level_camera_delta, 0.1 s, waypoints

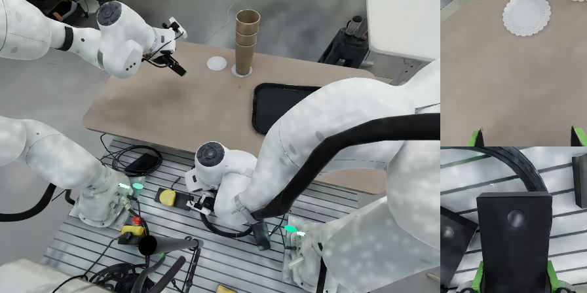R -33 787 207, 0 100 0, -90 0 44, 59. L -183 587 658, 28 86 43, 68 14 -72, 87. Camera 703, -2 89 45, 100 2 0

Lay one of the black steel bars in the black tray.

R543397487500500500460
